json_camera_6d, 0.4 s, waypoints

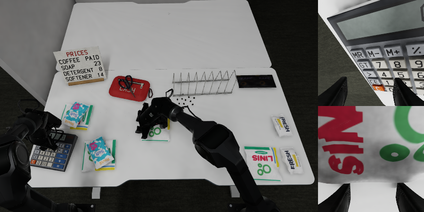R -92 92 915, -46 43 78, -1 88 -48, 51. L -494 157 825, -39 52 76, 82 57 3, 52. Camera 861, -2 -48 -88
{"right": {"position": [-0.092, 0.092, 0.915], "rotation": [0.889, 0.226, 0.399, -0.006, 0.876, -0.482], "gripper": 0.051}, "left": {"position": [-0.494, 0.157, 0.825], "rotation": [0.417, -0.635, 0.651, 0.819, 0.573, 0.034], "gripper": 0.052}}

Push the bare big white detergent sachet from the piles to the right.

{"right": {"position": [-0.056, 0.095, 0.917], "rotation": [0.910, 0.235, 0.341, -0.043, 0.873, -0.487], "gripper": 0.052}, "left": {"position": [-0.494, 0.157, 0.825], "rotation": [0.417, -0.634, 0.651, 0.819, 0.573, 0.033], "gripper": 0.052}}
